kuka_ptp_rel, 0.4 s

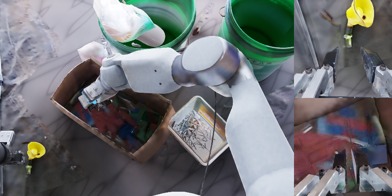R joints 5 86 -98 51 36 -5 -27, 491 77 65, 7 36 -93, 90 37 21, 10. L joints -27 -41 125 -93 -123 20 -16, 337 350 103, 0 0 -100, -21 -98 0, 33. Camera 103 -26 1188, 31 -7 -95, -24 -97 0

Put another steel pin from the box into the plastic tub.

R: PTP_REL {A1 -1.50, A2 0.63, A3 1.94, A4 -2.66, A5 -2.64, A6 1.37, A7 -1.67}
R: GRIP(9.8)
L: GRIP(31.6)
